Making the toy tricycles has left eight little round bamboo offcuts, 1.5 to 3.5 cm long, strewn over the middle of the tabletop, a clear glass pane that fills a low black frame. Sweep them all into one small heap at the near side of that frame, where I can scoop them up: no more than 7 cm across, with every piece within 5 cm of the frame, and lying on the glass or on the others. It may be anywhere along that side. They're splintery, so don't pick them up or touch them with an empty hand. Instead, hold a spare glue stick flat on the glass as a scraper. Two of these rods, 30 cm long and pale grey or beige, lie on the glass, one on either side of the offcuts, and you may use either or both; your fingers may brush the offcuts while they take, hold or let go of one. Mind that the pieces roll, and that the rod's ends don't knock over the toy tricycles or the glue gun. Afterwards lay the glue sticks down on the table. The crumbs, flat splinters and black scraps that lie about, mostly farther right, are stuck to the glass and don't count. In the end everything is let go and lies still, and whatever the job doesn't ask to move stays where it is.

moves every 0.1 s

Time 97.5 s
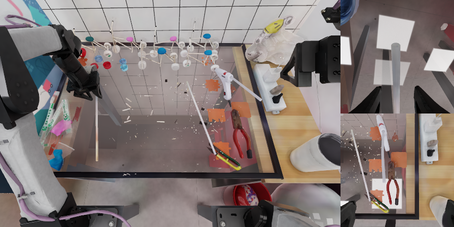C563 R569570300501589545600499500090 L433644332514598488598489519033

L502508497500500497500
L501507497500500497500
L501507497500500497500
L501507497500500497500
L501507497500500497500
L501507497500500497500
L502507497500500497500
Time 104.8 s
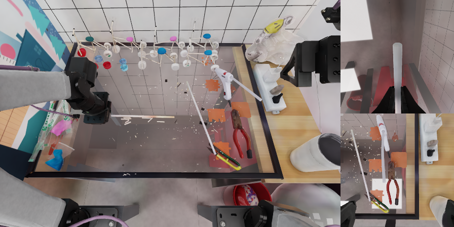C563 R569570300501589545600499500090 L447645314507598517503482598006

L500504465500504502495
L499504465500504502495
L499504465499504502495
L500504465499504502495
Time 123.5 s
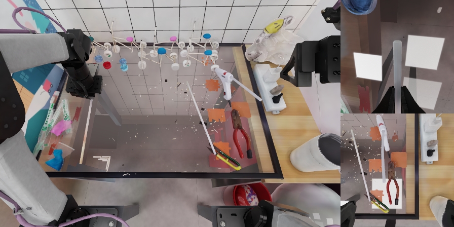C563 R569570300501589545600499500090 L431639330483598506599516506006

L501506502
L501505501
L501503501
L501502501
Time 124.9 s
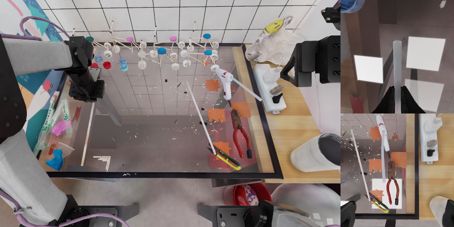C563 R569570300501589545600499500090 L431644329483598507599516503006

L500503504503500500495
L500502504503500500495
L501501504
L503502504
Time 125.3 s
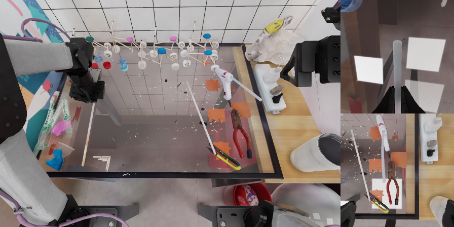C563 R569570300501589545600499500090 L431645329483598508599517503006

L506502503
L510501503503499499495
L515501502503499499495
L521501501503499497495
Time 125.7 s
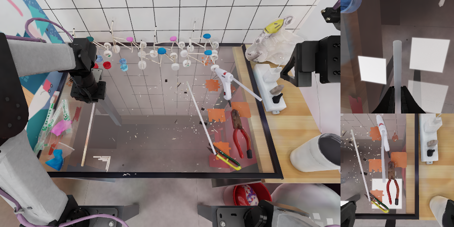C563 R569570300501589545600499500090 L432645329479598508598520502006

L526501501503499496495
L529501500503498495495
L529501498502497495495
L529501497502497495495
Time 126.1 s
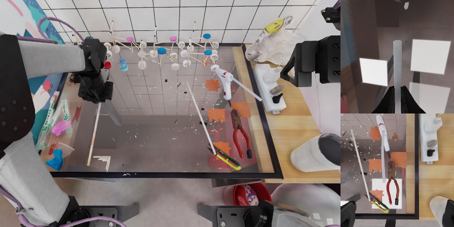C563 R569570300501589545600499500090 L437645330478597510598522501006

L528501496501497494495
L527501496501497494495
L522501496501497494495
L518501496501497494495
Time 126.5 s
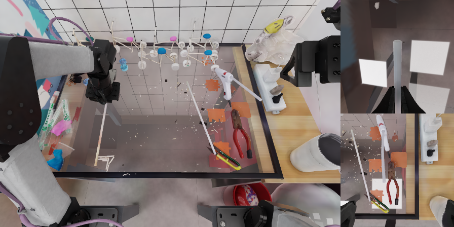C563 R569570300501589545600499500090 L443645329478597511598522501006

L513497496500496494495
L511493497500496494495
L509486496500495494495
L507479496499493494495
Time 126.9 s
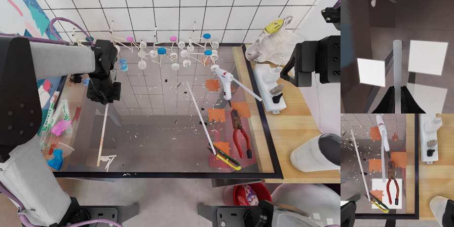C563 R569570300501589545600499500090 L444645329479597510598520503006

L503474494499486493495
L497470493500481493495
L489473489503471492495
L484476484504464492495
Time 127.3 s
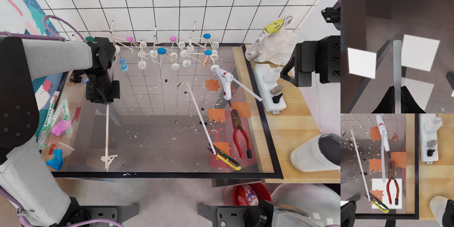C563 R569570300501589545600499500090 L444642326484599505597515518006

L479480477506458492495
L480485469506456492495
L485488465506455492495
L488487467509454492495
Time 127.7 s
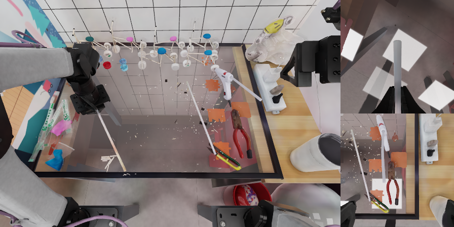C563 R569570300501589545600499500090 L438640314488599500583510555006

L491487468511454493495
L492488466512453494495
L496489464512453495495
L499490463512453496495
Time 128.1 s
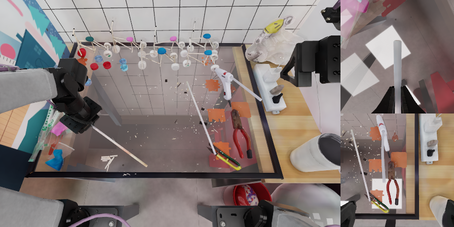C563 R569570300501589545600499500090 L436639302490600502557504582006

L503491462512454497495
L506492462512454497495
L506498472511462499495
L505503481509470500495
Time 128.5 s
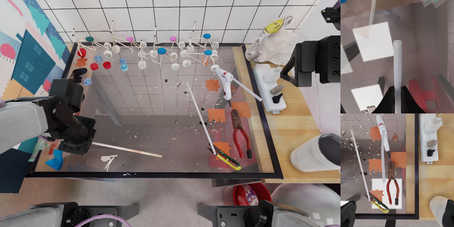C563 R569570300501589545600499500090 L437639287490599506520495598006

L502509493506480502495
L498511501505487503495
L496506506505492503495
L496502506504494503495
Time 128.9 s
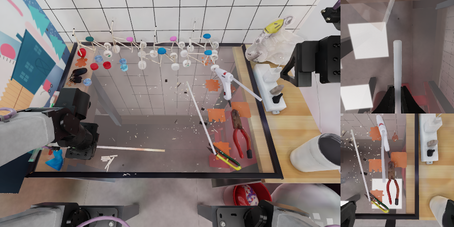C563 R569570300501589545600499500090 L438643285489599508506492600006

L496498504503496502495
L497497502502497502495
L496497500501497502495
L496498500501497502495
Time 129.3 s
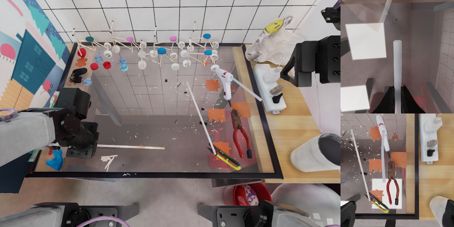C563 R569570300501589545600499500090 L438643286487599510504490599006

L497498500
L498498500
L499498500
hold
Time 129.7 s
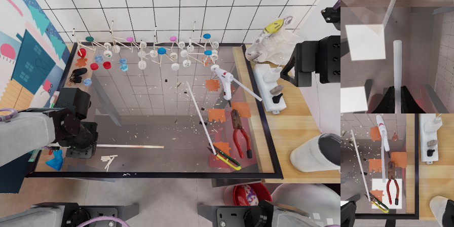C563 R569570300501589545600499500090 L437643286486598510502490599006

hold
hold
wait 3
L500502499
L500505499
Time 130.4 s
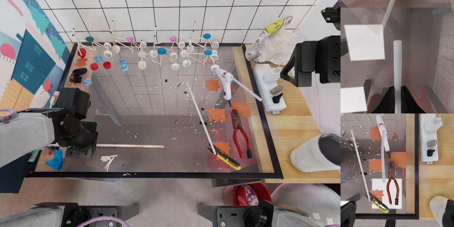C563 R569570300501589545600499500090 L437643286486598511502490599006

L500506499
L500507501
L500506502
L500507502
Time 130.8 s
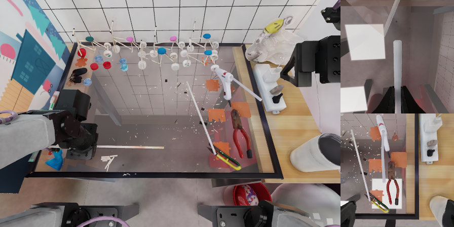C563 R569570300501589545600499500090 L437644285486598511502490599006

L500506499499500501495
L500506495
L499505487499501502495
L499505480
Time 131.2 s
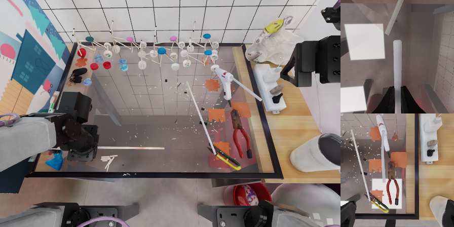C563 R569570300501589545600499500090 L437645284486598511502489599006

L498503475500501503495
L498502473499500503495
L498502477498500503495
L497502480497500503495
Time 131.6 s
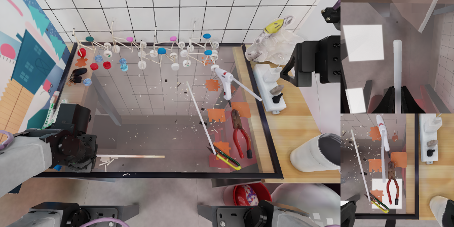C563 R569570300501589545600499500090 L438645278485598513502487599006

L497502486497500503495
L497502490497500503495
L497498494496501502495
L497494497496501501495
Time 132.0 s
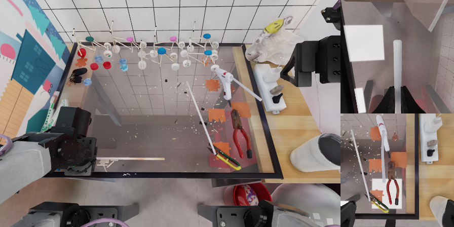C563 R569570300501589545600499500090 L438645275485598513502488599006

L497490505494501501495
L497487515494501500495
L498490526493501500495
L498495528491500500495
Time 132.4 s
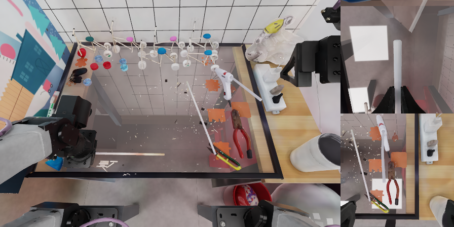C563 R569570300501589545600499500090 L438642279484598508502492600006

L498501524491500500495
L498504520493500501495
L498506511495500501495
L498506506496500502495
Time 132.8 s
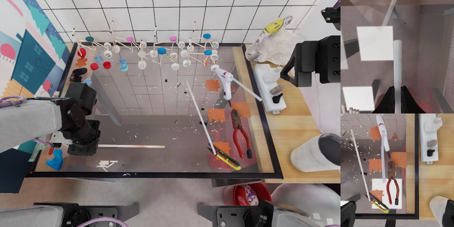C563 R569570300501589545600499500090 L438643286484599500502500600006

L498504503
L498501505
L498500505
L498500505
L498500505
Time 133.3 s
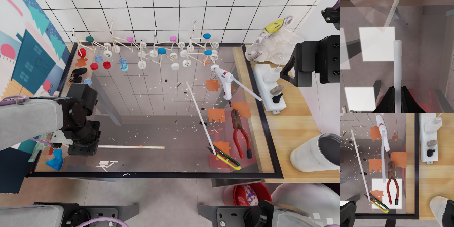C563 R569570300501589545600499500090 L437644285483599499502501600006

L498500505
L498500504
L498501502
hold
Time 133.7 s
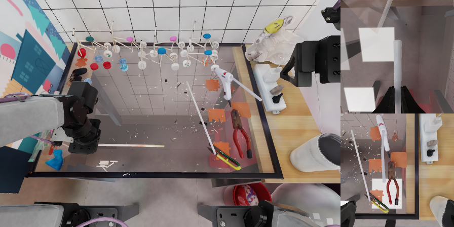C563 R569570300501589545600499500090 L437644287483598499502501600006

hold
hold
hold
L500500499500500500530
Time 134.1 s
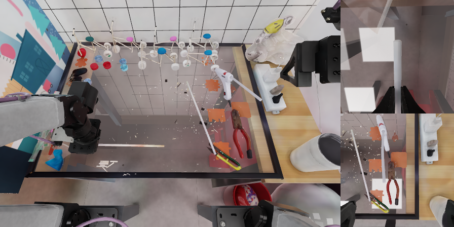C563 R569570300501589545600499500090 L437644287482598499502502600010

L500499499500500500530
L500499500500500500521
L501498500
L501493499
